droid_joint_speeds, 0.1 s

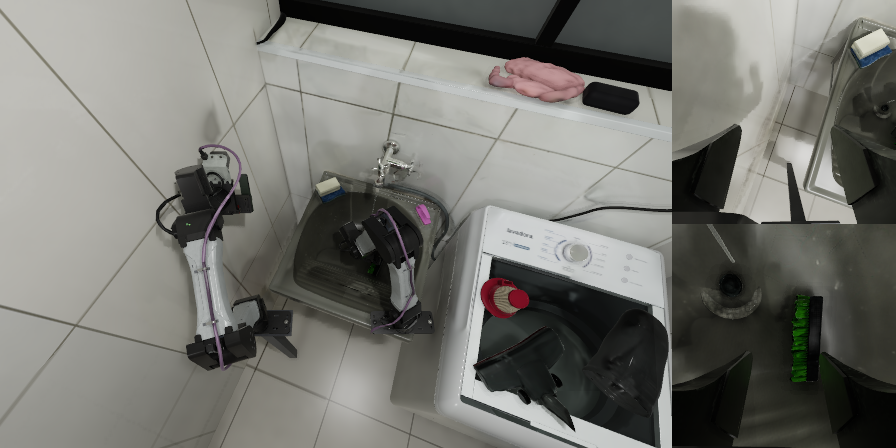R joints 30 114 37 3 35 49, 284 -155 -81, 49 -39 -78, -45 -88 16, 64. L joints 16 58 75 -50 14 9, 278 270 318, 85 -2 -53, -1 -100 1, 87. Camera -192 -15 985, 50 0 -87, 0 -100 0

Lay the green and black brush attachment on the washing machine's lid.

[0.00, -0.03, -0.02, -0.14, -0.08, 0.07, 0.22, 0.00, 0.00, 0.00, 0.00, 0.00, 0.00, 0.00]
